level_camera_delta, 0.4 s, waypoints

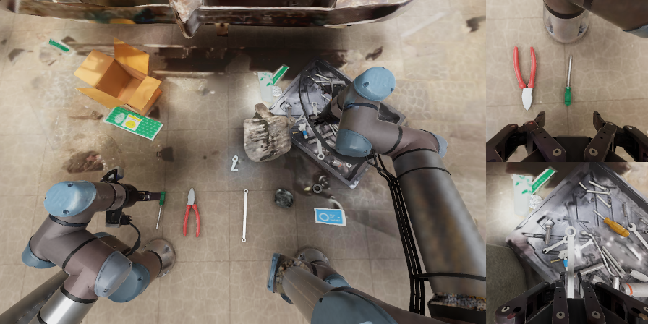R 287 667 257, -1 100 7, 100 0 4, 23. L -385 681 -18, 0 100 0, -100 0 4, 87. Camera 814, -2 99 16, 100 2 0

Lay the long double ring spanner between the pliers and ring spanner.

R472394338496502500477 L500382500500500500501
